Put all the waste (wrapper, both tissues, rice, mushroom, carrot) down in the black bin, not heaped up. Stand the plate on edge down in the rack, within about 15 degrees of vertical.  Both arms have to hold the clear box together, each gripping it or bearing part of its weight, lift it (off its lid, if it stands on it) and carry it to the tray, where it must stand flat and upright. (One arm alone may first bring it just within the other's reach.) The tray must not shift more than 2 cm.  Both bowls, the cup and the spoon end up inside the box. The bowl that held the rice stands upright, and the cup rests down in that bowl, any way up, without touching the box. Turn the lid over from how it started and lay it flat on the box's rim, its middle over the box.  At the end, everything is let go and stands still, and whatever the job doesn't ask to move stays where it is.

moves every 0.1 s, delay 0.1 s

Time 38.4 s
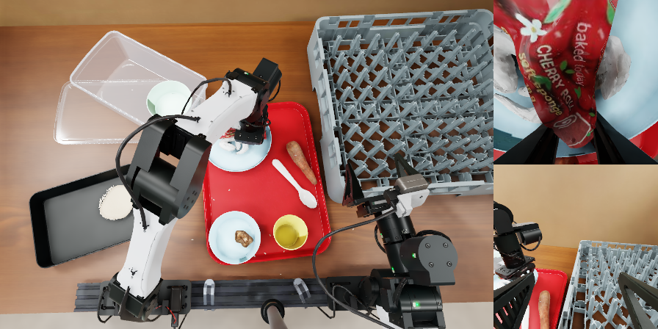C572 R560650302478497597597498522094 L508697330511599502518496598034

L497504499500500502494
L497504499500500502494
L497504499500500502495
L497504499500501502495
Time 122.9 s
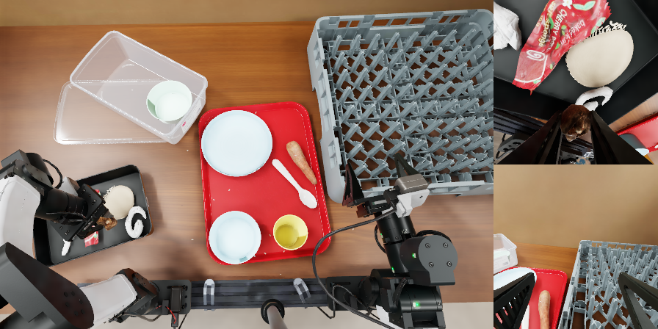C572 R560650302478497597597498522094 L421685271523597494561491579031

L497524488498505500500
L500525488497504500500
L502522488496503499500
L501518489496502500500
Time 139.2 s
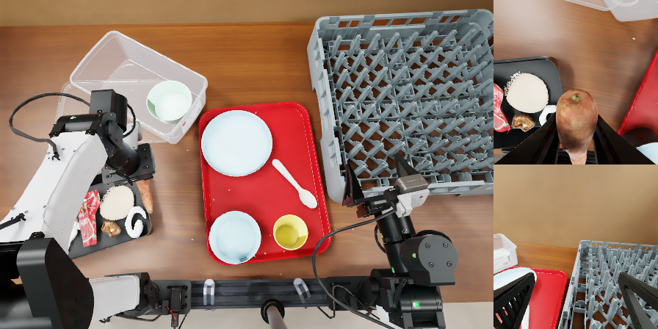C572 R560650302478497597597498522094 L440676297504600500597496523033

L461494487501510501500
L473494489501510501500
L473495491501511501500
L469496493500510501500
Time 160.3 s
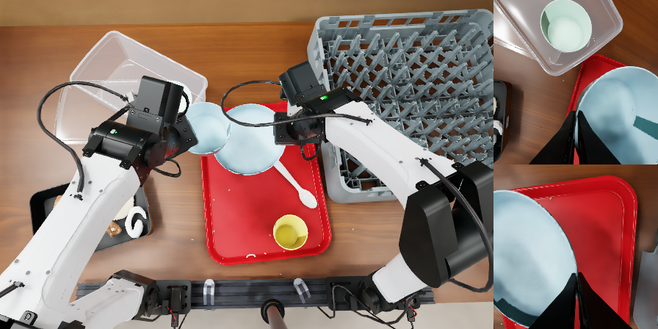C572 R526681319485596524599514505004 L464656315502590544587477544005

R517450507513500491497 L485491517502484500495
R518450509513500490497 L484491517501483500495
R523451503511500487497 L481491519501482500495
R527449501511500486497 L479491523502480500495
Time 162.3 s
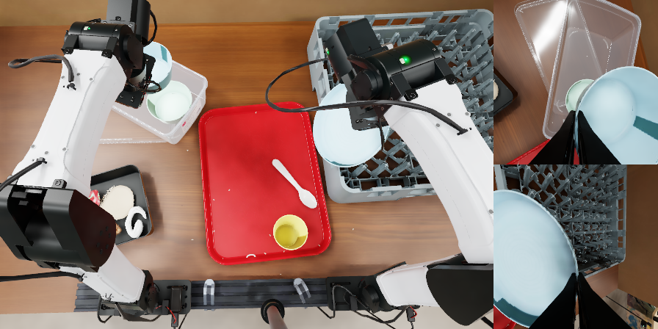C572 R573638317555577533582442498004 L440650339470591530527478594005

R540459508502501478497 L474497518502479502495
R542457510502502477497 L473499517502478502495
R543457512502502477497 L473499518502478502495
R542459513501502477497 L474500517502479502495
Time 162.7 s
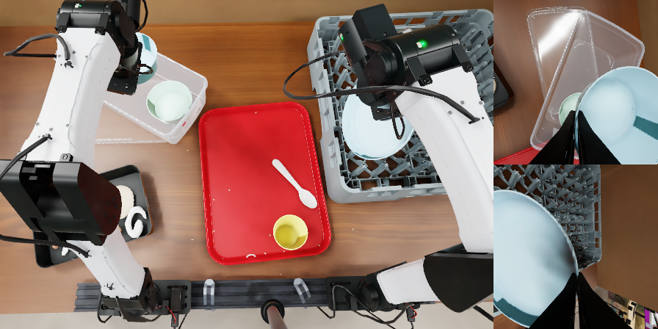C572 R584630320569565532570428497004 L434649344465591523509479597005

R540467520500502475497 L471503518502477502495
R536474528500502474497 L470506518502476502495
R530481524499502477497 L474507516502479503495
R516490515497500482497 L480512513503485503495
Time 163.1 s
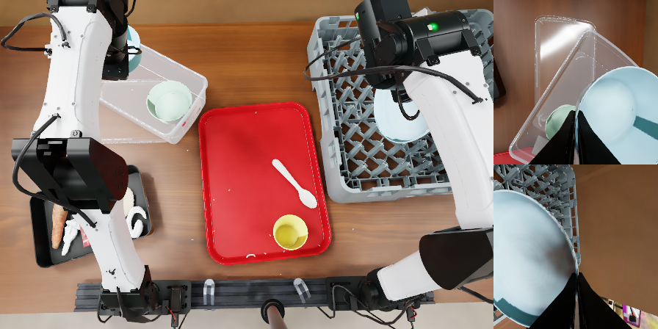C572 R594627329581551530554416497004 L427650349462591515489479597005

R505493508498499487497 L487513510502490503495
R500499505497499490497 L489512508501492503495
R498505504497499491497 L490513508501493503495
R496505504497499492497 L490513506500494503495
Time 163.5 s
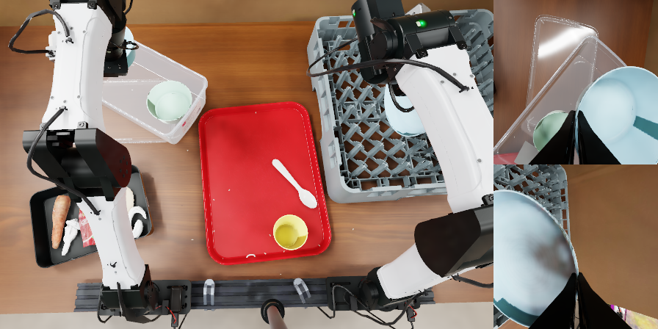C572 R595628331584545530548412499004 L425653352461591513483478596005

R497502503498499493497 L490511505500495503495
R499499502499500494497 L490510506501496503495
R501496501500500495497 L491510504500496503495
R502494500501501495497 L492511499498497503495
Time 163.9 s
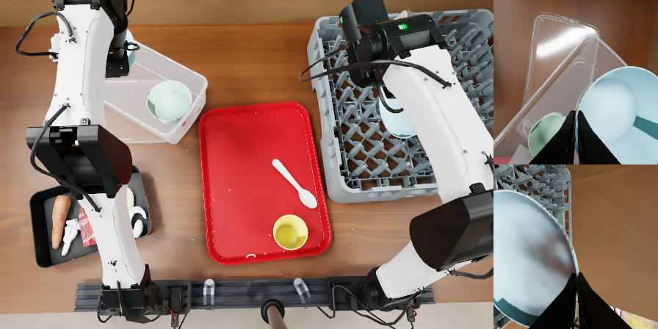C572 R593631333584545530546411502004 L425655353460591514481477595005

R502493499501501495497 L493514496496497503495
R503493499501501495497 L493514496495497502495
R503492499501501496497 L493510498497497502495
R503492498501501496497 L493509499498497503495
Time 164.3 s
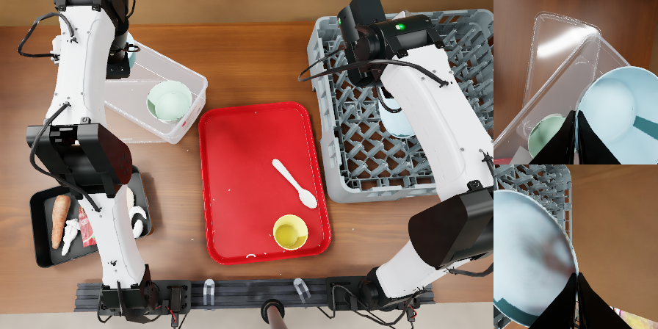C572 R593631333584544530546411502004 L425657352460591512481479596005

R503492498502501496497 L493507499498497503495
R503492499502501496497 L493507498498497503495
R503492498502501496497 L493507498498497503495
R503492498501501496497 L493507498498497502495
R503492498502501496497 L493507498498497502495
R503491499502501496497 L493507498498497503495
R503492498502501496497 L494507498498497503495
R503492498502501496497 L494507498498497502495
R503492498502501496497 L494507498498497502495
R503491498502501496497 L494507499498498502495
R503491498502501496497 L494507498498498503495
R503492499501500496497 L494507498498498503495
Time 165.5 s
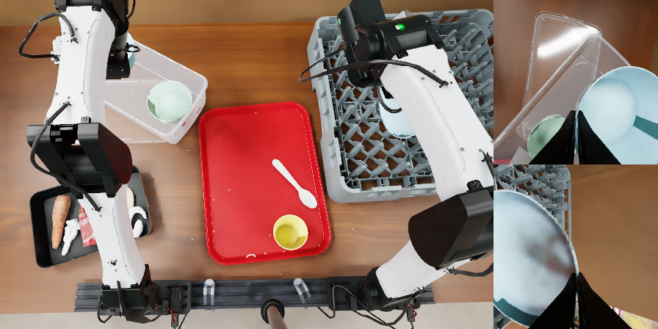C572 R594631333585544530545411502004 L424657352460591512480479596005

R502493499501500497497 L494507498498498502495
R502493498501500497497 L494504500498498502495
R502493498501500497497 L494504500499498503495
R502493498501500497497 L493504501499498503495
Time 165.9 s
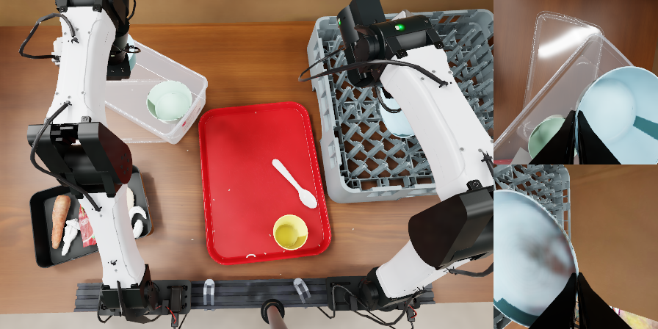C572 R594631333585543530545411502004 L424658352460591511480480596005

R502492498501500497497 L494505499498498503495
R502492498501500497497 L494505499499498503495
R502491498 L494505500499498503495
R502492498 L494505499498498503495
R502492498 L494503499499498502495
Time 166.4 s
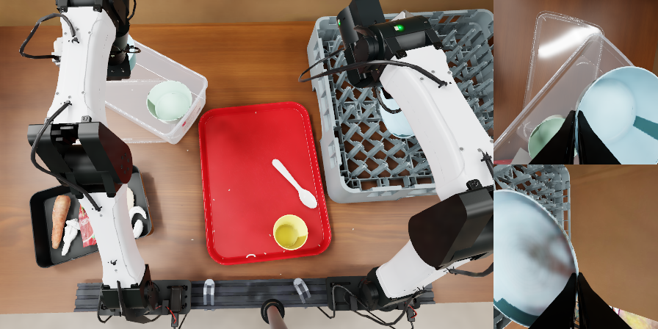C572 R594631333585543530545411502004 L424658352460591511480480596005

R502492498 L494503500499498502495
R502491498 L494503500499498503495
R502504498501501496497 L494503500499498503495
R501516498501501495497 L494503500499498502495
R507521496502502497497 L492508500501500503495
R512518494503504499497 L490513500503503503495
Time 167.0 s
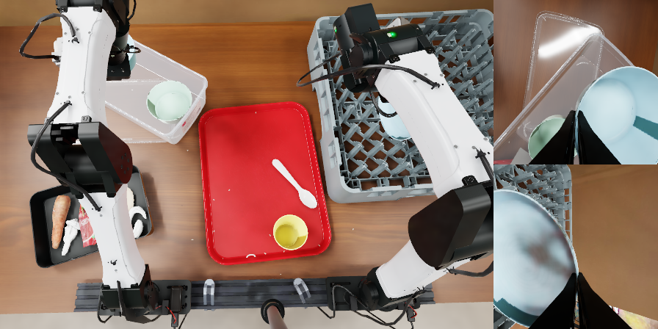C572 R594638333586542530543410502004 L424659353460591512480479596005

R515514493503504500497 L490524496501503503495
R515513494504504501497 L491522495500502503495
R513506494503503501497 L493511497
R510503494502502502497 L494516497500501502495
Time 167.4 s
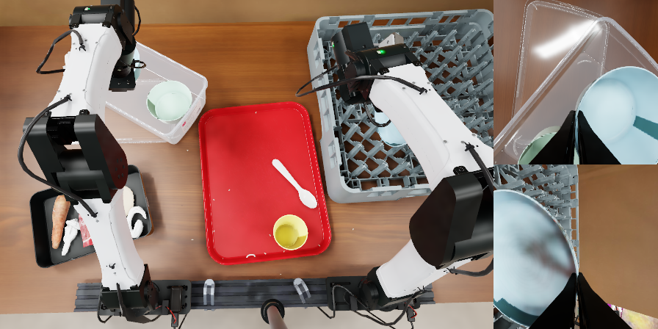C572 R596646332586542528544410500004 L423671352460591512483480597005

R507502496502501502497 L494522498499500502495
R507504496 L494528496497500502495
R506502497 L494525497497499502495
R506505497499500502497 L494528497497499502495
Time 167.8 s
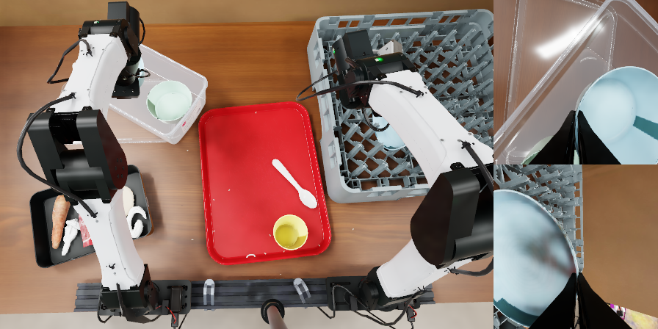C572 R596651332586543528545411499004 L423678353460591513484479597005

R506508498 L494531497497499502495
R506508498 L494530495496499502495
R506508497498501501497 L494528494495499502495
R506508498 L495524495496499502495
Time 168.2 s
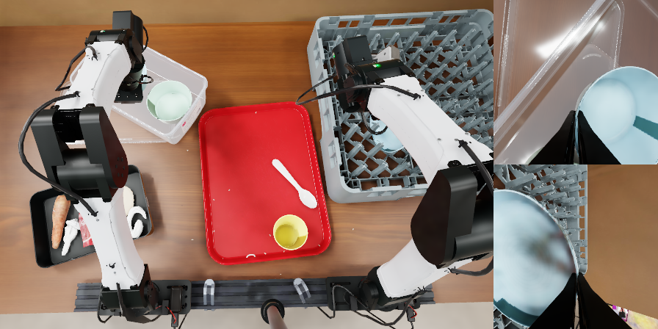C572 R597654332585544528546411500004 L423684353460591513484479597005

R506508499499501502497 L494522496497499502495
R506507499 L494518495497499502495
R505505498 L494515495497499502495
R502505498498500501533 L494512496497499502517
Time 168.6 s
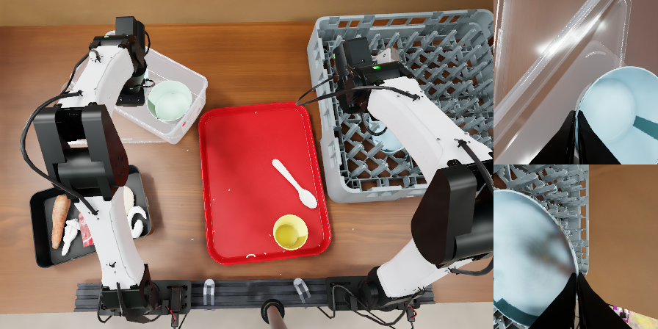C572 R597655332585545528547412499004 L423687353460591513484479597005

R499505499498499501533 L494511496497499502517
R496505500498498501521 L494511496497499502513
R494503501 L494511496497499502500
R494503500498498501500 L494511496497499502500
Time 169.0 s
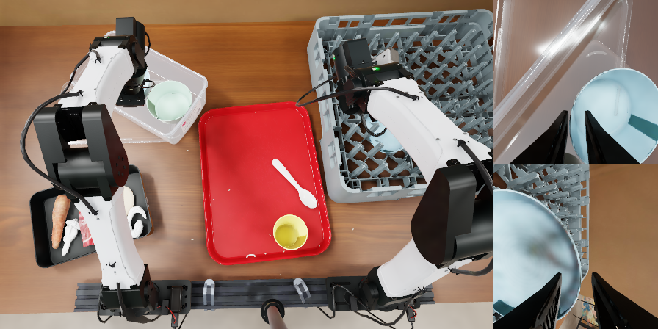C572 R597656332585545529547412499035 L423687353460591513484479597021

R494503501 L495511496497499502500
R496503500 L495510496497499502500
R498503500 L497507497
R499503500 L497505498
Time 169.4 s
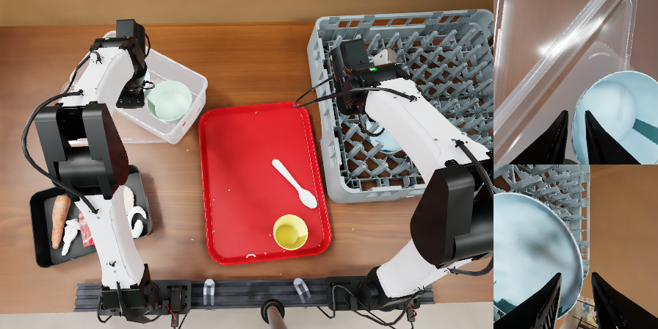C572 R596656333585545529547412500035 L422689352459591511484481597021

R499503500 L498504498
R499503500 L498504498
R499503499 L498504498
R499503500 L498504498
R499502500 L498504498
R499502500 L498504498
R499502500 L498504498
R499502500 L498504498
R499502500 L498504499
R499502500 L499503499
R499502500
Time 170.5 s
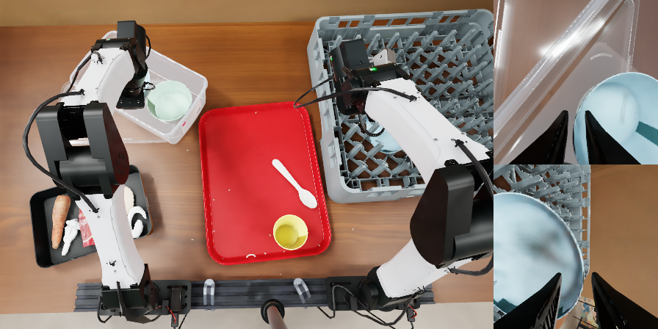C572 R596656332584545529547412500035 L422690352458590510484482597021

hold
hold
hold
hold
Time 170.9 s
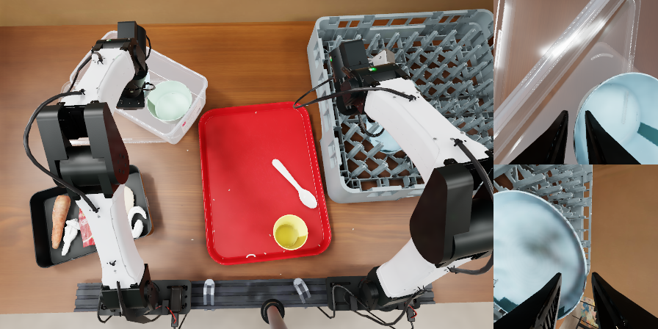C572 R595657332584546529547412501035 L422690352458590510484482597021

hold
L499484501503500500500
L499469503505500500500
L499455505508500500500
R500498501 L499450507510500500500
R500498501 L500437509511500500500
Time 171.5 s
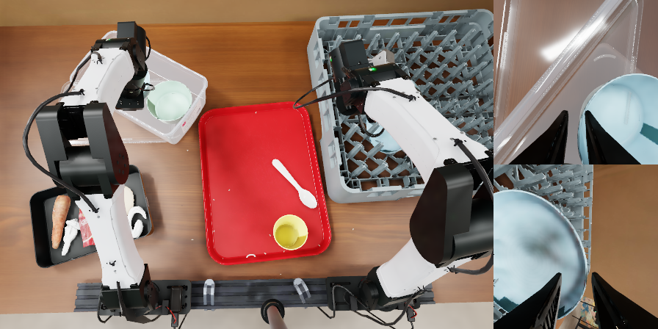C572 R595657332584546529547412502035 L422687351458590510484482597021

R500498501 L500430506509500500500
R500498501 L501427505509500500500
R500498501 L501436506510500500500
R500498501 L511444500508504500500
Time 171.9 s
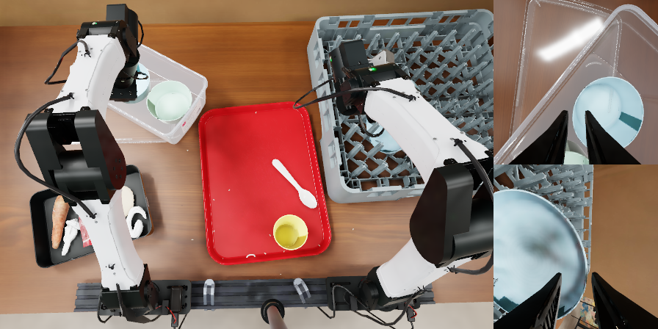C572 R595657332584546529547412502035 L421674351458590511484481597021

R500498501 L522450491505508499500
R500498501 L531450485502512499500
R500498501 L531456487502512499500
L534463483503513498500
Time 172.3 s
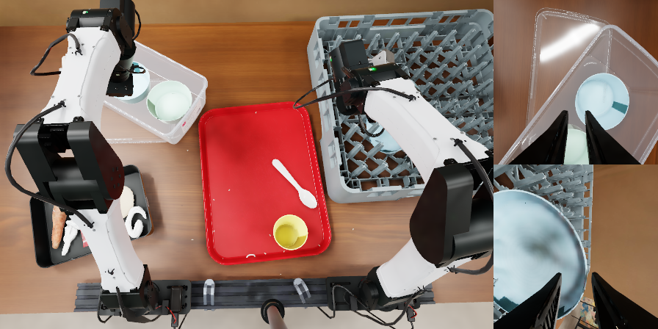C572 R595656332584546529547412502035 L426663347459590513490481598021

L534471477502513498500
L538471472501513497500
L534471479503512497500
L534474478503512496540
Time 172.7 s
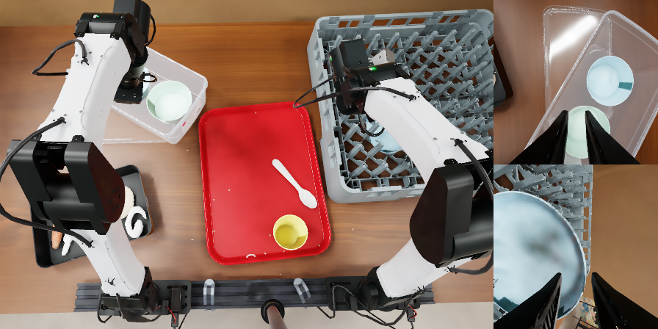C572 R595656332584546529547412502035 L435658340460590516501483599021

L535478474501512496540
L540479470501513496540
L535480476502511496533
L534481474502511496521
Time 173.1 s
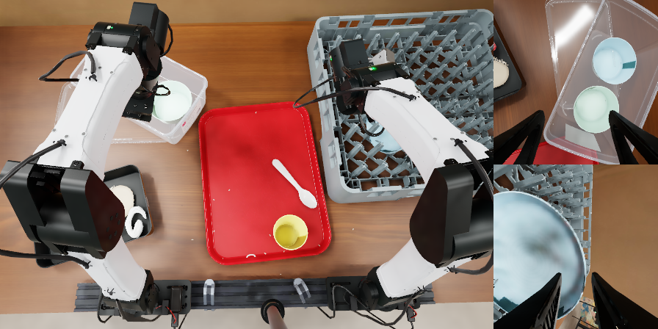C572 R595656332584546529547412502035 L444655332463591519511484598088

L534483472501511496506
L539484467500513496500
L533484474501511496500
L532485473501510496500
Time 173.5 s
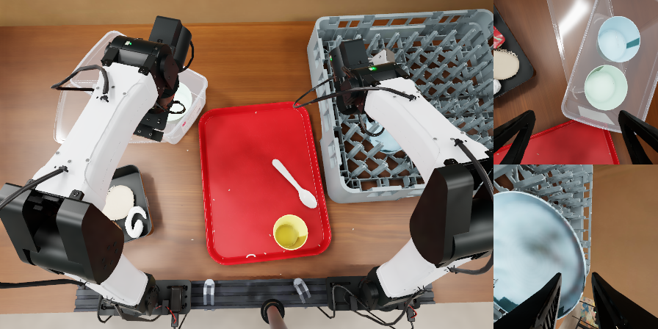C572 R595656332584546529547412502035 L453653324466592521522486596093

L533487471501511496500
L538488466500512496500
L530488474501509495500
L529488474501508495500
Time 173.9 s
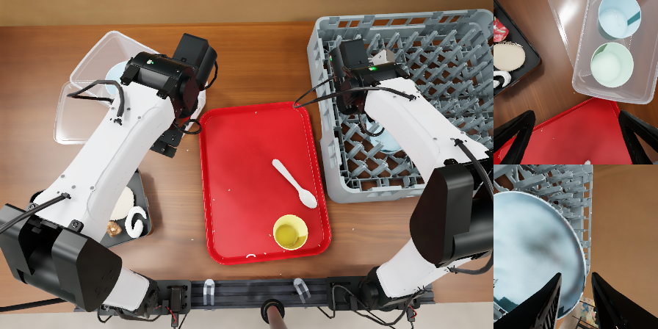C572 R595656332584546529547412502035 L463652316469592523534488593093

L531490471500509495500
L537490465500511495500
L529490473501507495500
R491488498503498503500 L527491473501507495500
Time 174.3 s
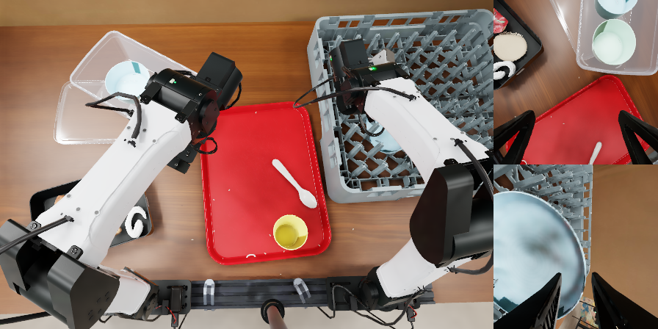C572 R595656332584546529547412502035 L472651308472593525544489589093

R481477496506496506500 L528493471500507495500
R474466495510495510500 L533493466499510495500
R478465496512497510500 L527492472500507495500
R483470491511497512500 L527492471500507495500
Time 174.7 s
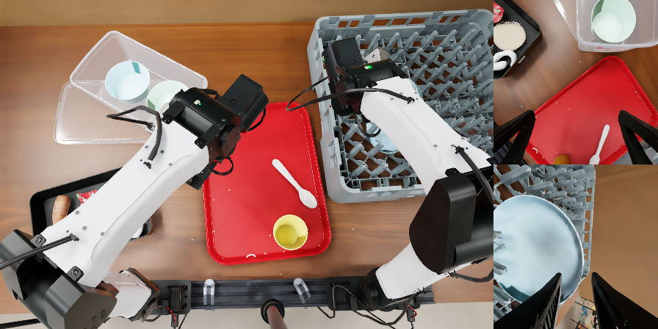C572 R589650332580549534551414503035 L480651301475593526552490585093

R485481484506495513500 L529493468499508495500
R484486478503493515500 L534494464498510495500
R488492480501494512500 L525494472499507495500
R495493479500494511500 L527495474499506495500
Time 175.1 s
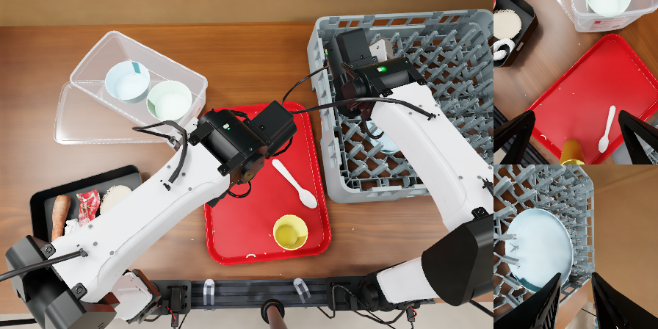C572 R584643328571556542562421500035 L489651293478594527561492579093

R501493478499494511500 L531497474498507496500
R504488474499493512500 L538498470497509496500
R505489478499494511500 L533499477497507496500
R507490478499493511500 L533499475497507496500
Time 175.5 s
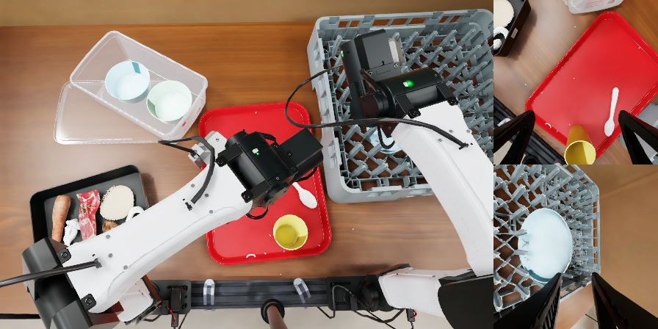C572 R584638323562562548570429502035 L498652286481594527568493573093

R506492479498491511500 L534498472497508496500
R506489477499490512500 L538498467497510496500
R504491481499491510500 L530498473497507496500
R506489483500490510500 L529500473497507496500
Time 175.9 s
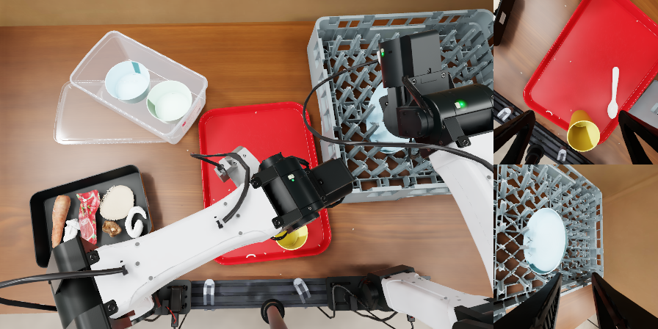C572 R586631318552567554577436505035 L508653279483595527575494566093

R509485485501488510500 L532501472497508496500
R511478485503487512500 L537503467496510496500
R505480488503488510500 L530502473496507496500
R506481492504486510500 L530507476496507496500
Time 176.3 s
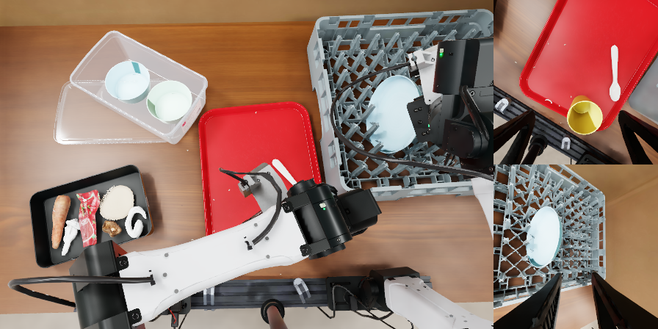C572 R591626314541570558582444509035 L516656271485595527581497558093

R510484493503485510500 L533511478497508496500
R514483492504484511500 L537516475496509496500
R504484495504485508500 L528511479496507496500
R499495504502486507500 L515512490497503497500
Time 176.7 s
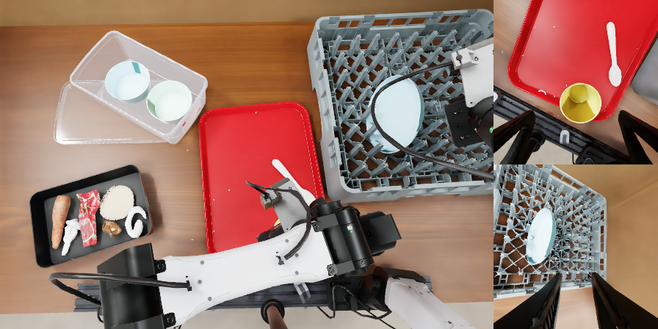C572 R598622311531572562586451514035 L524663266486596526586498552093

R499504511500488506500 L507512498497501498500
R504509513499491506500 L502517501497500500500
R504509515500492505500 L498520501496500502500
R503506513501493504500 L497517501497499502500
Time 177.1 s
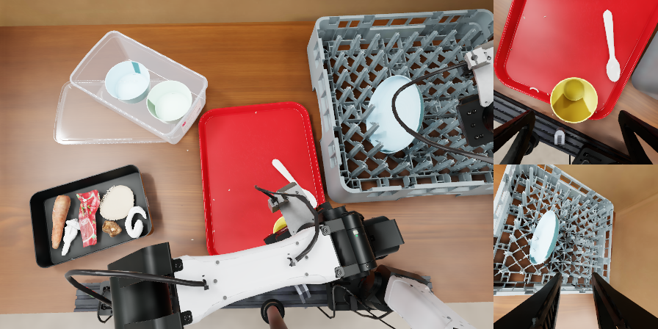C572 R600624314523575563587456521035 L526667267487596526586497552093

R497505508501494504500 L498509499497500500500
R493505505500495503500 L500503497
R492506504500495503500 L500501497
R491508503499495503500 L501500496
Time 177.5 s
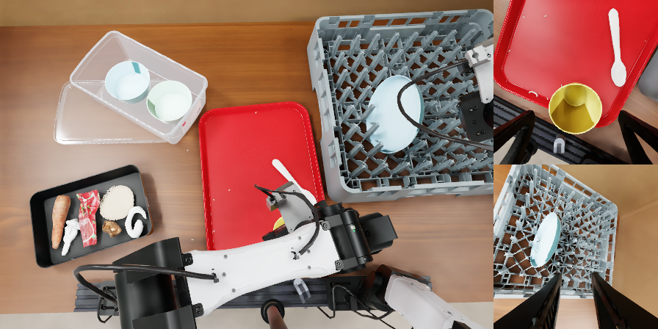C572 R600625315520575563587457524035 L525670268486596525585499552093

R490510503498495503500 L501499496
R490512503498496503500 L501499496
R491511502498496502500 L501499496
R493511501498497502500 L501499496
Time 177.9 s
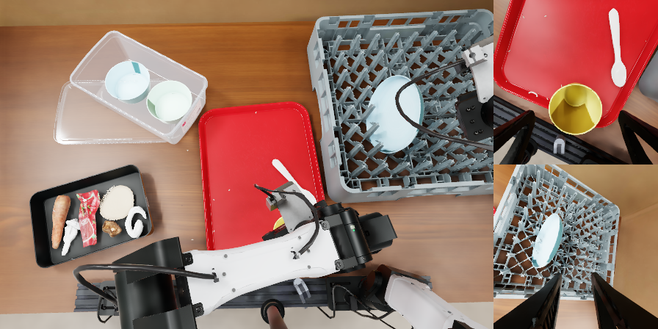C572 R598626316518575563587458526035 L525670268486596525585499552093

R495510501498497502500 L501499496
R495510501498497502500 L501499496
R495510500498498502500 L501499496
R495510500498498503500 L501498497
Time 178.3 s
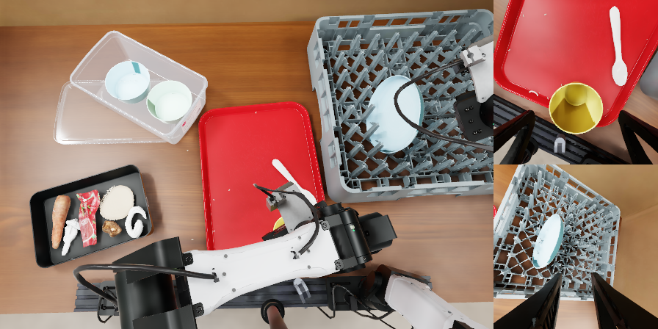C572 R598626316518575563587458526035 L525670268486596524585499552093

R495510500498498503500 L501498498
R496510500498498502500 L501497499
R495510500498498502500 L500497500
R495510500498498502500 L500497500
R496510500498498502500 L500497500
R496510500498498503500 L501497500
R496510500498498502500 L501497500
R496510500498498502500 L501497499
R496510500498498502500 L501497500
R496510500498498503500 L501497500
R496510500498498503500 L501497500
R496510500499498502500 L501497500
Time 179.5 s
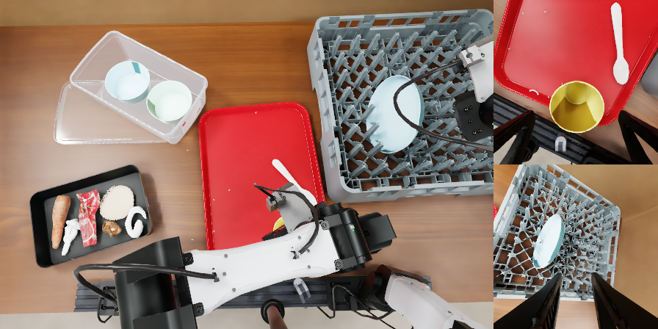C572 R598626316517576563587458527035 L525670267486596523586500552093

R496509500499498502500 L501497500
R497508500 L501497500
R497506500 L501497500
R497506500 L500497500
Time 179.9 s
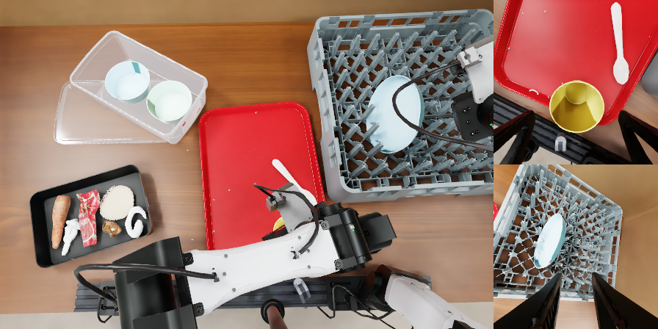C572 R598627316517576563587459527035 L525670267486596523586500552093

R497506500 L500497500
R497505500 L500497500
R497506500 L500497500
R497504500 L500497500
R497503500 L500498500
R498503499
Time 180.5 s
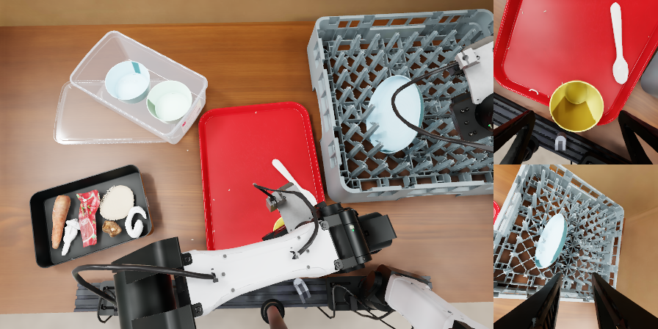C572 R597628316516576563587459528035 L525670267487596523586499552093

R498502499 L500510499
R498502500 L500519498
R498502500 L498519498
R498502499 L497519498
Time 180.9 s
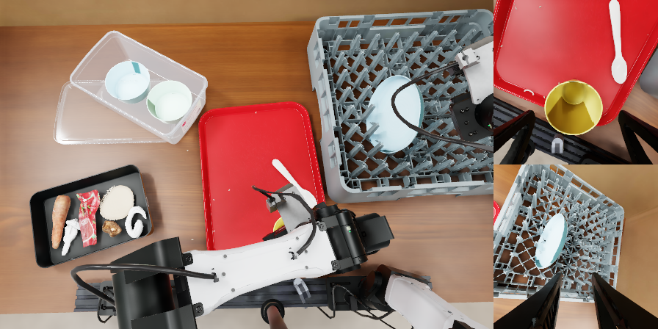C572 R597628316516576563587459528035 L526673267489597524585497552093

R498502499 L498519498
R498502500 L497520498
R498502500 L497518498499500503500
R498502499 L497517498499500504500
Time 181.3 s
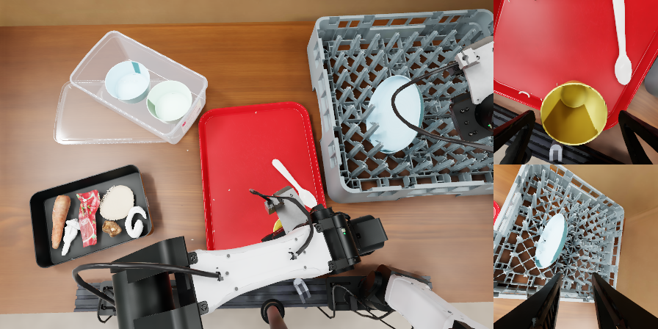C572 R597628316516576563587459528035 L526677267490597524585496552093

R498502499 L498518498499500504500
R498502500 L498519498499500504500
R498502500 L497521498499500504500
R498502500 L495519499499500505495
